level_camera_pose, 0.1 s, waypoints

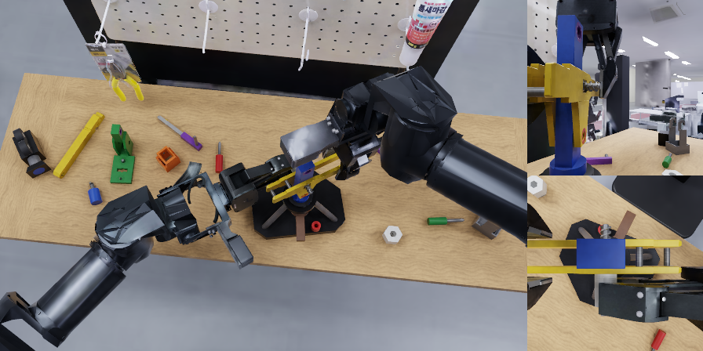R 130 867 360, -10 99 -5, -45 0 89, 39. L 44 865 355, 89 -1 45, 2 100 0, 20. Camera 1164, 0 93 36, 100 0 0
R533717340490599495455500589039 L511716339589499545502600500020

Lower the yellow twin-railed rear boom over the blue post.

R533713340490599495455500589040 L511716339589498545502600500000
